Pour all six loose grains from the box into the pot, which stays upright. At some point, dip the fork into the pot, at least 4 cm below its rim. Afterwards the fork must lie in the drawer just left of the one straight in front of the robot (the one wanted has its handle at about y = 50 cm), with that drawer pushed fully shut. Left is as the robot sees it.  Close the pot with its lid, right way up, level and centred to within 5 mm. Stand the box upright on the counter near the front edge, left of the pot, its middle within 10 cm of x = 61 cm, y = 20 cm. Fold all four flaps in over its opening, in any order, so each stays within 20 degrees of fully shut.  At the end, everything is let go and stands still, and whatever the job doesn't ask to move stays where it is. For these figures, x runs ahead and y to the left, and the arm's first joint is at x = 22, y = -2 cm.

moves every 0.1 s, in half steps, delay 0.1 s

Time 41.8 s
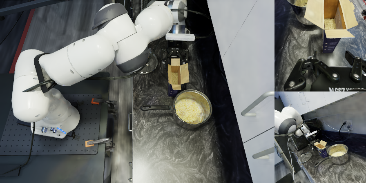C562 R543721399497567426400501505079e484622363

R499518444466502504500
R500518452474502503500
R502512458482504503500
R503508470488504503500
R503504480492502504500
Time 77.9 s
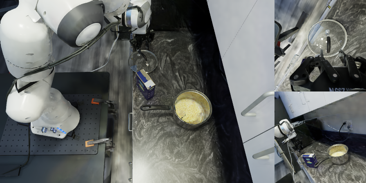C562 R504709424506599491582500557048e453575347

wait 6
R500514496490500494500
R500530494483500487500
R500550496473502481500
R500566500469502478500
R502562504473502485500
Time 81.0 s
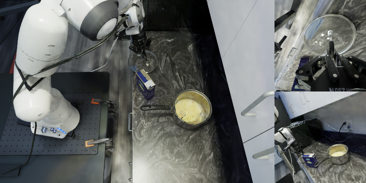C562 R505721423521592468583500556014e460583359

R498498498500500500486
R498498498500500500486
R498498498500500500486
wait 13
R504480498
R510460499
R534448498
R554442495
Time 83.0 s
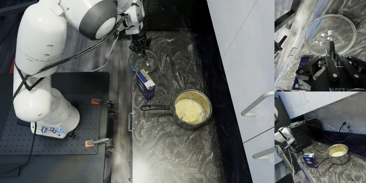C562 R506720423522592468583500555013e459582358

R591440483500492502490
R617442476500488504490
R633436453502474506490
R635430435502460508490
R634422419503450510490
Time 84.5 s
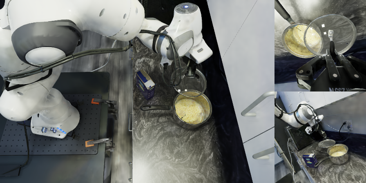C562 R558689367528596492526501597013e447570331

R505502366502468498490
R505498402502476498490
R507494432502480498490
R510490468502486496490
R510488493502490496490
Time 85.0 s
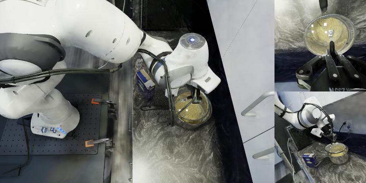C562 R558692344527596496511501599013e444569325

R510488502502494496490
R510486504502494496490
R512486503502496496490
R512486501500496496490
R510490499
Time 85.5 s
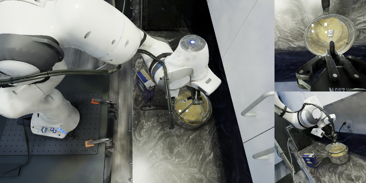C562 R558691344527596498508500600013e443569325

R508492498
R506496500
R504498500
hold
hold
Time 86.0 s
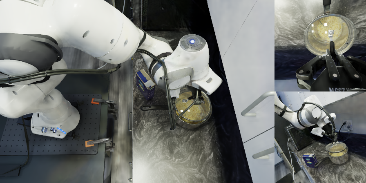C562 R559690343528596498507500600013e443569325

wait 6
R504512500
R506526500
R504536500
R506542500
R506542500
R506538502
R506530504
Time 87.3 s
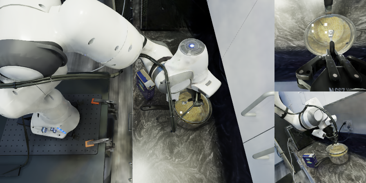C562 R559694343528596498506500600014e445570323

R506522504
R506516504
R508512502
R508510502
R508508502
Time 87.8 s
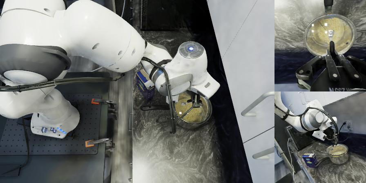C562 R559697343528596499506500600014e447571322

R506510502
R504510502
R504508502
R502504500
hold
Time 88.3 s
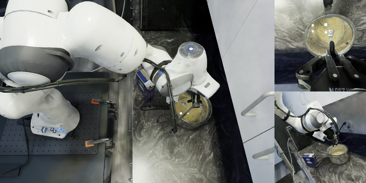C562 R560698343528596498507500600014e448572322

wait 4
R502498500
R508498500
R510500500
R514500501
R512504501
R510506499
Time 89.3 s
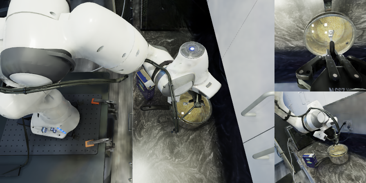C562 R562697343529596498507500600014e449572322

R504510498500500500490
R500512498500500498490
R496512500500500494490
R494512502500500490490
R488514501500500490490
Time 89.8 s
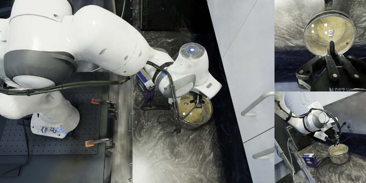C562 R563699343531595498507500600014e450573321

R484514501501500488490
R484512501500502490490
R484508501500502490490
R486504499500502494490
R488502499
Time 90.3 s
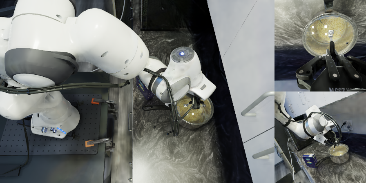C562 R562701343537593498507499600014e451573322

R486500499
R486500499
R486500499
R486500499
R486502499
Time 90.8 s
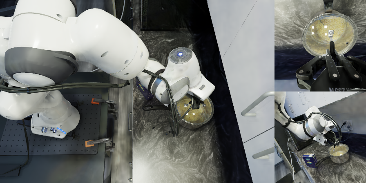C562 R562701344538592498508499600014e451573322

R488502497
R490502498
R494502498
R496502498
hold
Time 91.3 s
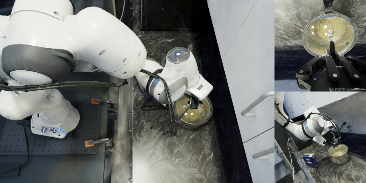C562 R561701343538592498508499600014e450572323

hold
hold
R500500498498500500526
R500500498498500500526
R502500498500500500526
R502500500500500500518
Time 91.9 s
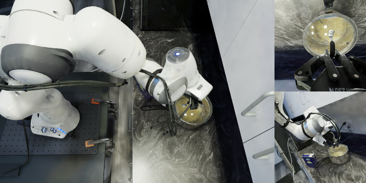C562 R560701343538592497508500600026e450572323

R502502502500500500509
hold
hold
hold
hold
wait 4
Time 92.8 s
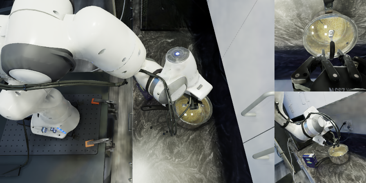C562 R560701343539592497508500600039e448571324

R490480501
R478458501
R454444504
R428438500
R400448497
R380458494494496502500
R384470490494496500500
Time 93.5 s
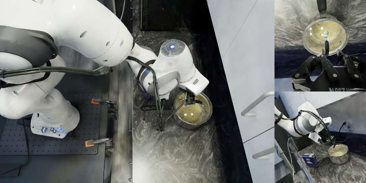C562 R552692346538593500509496600039e438567329

R393476487492496500500
R425482484492498498500
R455488488494498498500
R479492489496498496500
R491496490
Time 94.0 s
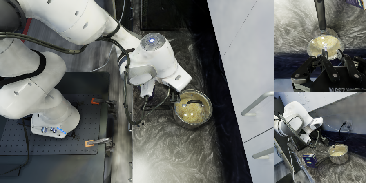C562 R539689346537593498509499600039e425563340

R494500492
R496500494
R496500496
hold
hold
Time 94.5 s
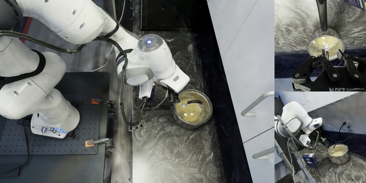C562 R539689345538592498508499600039e423563340

hold
hold
hold
hold
hold
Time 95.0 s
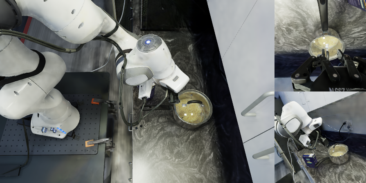C562 R538689345539592498508499600039e423562341

hold
hold
hold
hold
hold
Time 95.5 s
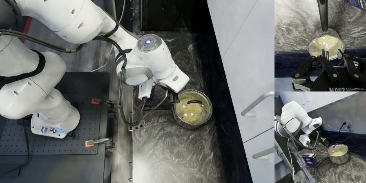C562 R538689345539592498508499600039e423562341

hold
hold
hold
hold
hold
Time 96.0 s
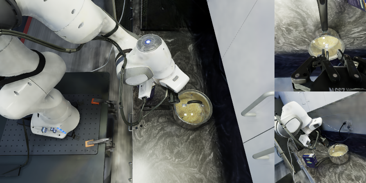C562 R538689345539592498508499600039e423562341

done
